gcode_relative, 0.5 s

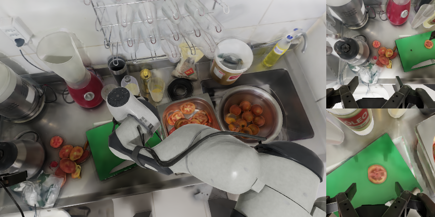R 476 195 326, 0 0 -100, -34 -94 0, 88. L 313 552 567, 26 -1 -97, 0 -100 1, 88. Camera 222 97 1207, 35 -5 -94, -16 -99 0

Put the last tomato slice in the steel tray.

T1 G91 G1 X-0.4 Y-0.6 Z-34.4 A0.0 B0.0 C0.0 S87.5
T2 G91 G1 X0.0 Y0.0 Z0.0 A0.0 B0.0 C0.0 S87.3
